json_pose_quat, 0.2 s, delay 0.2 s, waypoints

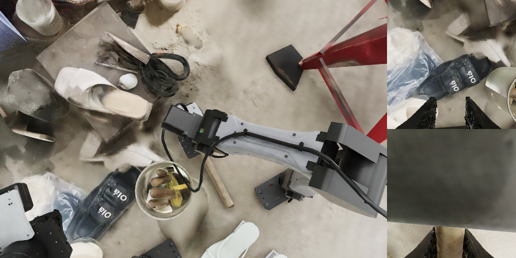R 226 -55 24, 9 9 -99, -3 -100 -9, 22. L 204 251 299, 42 -5 -91, -11 -99 1, 28. Camera 147 -1 782, 15 -9 -99, -49 -87 0
{"right": {"position": [0.226, -0.055, 0.024], "rotation": [0.045, -0.998, 0.016, -0.044], "gripper": 0.022}, "left": {"position": [0.204, 0.251, 0.299], "rotation": [0.014, 0.975, -0.051, 0.217], "gripper": 0.028}}

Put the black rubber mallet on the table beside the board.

{"right": {"position": [0.222, -0.078, 0.058], "rotation": [0.039, -0.998, 0.015, -0.045], "gripper": 0.000}, "left": {"position": [0.204, 0.251, 0.300], "rotation": [0.015, 0.975, -0.059, 0.213]}}
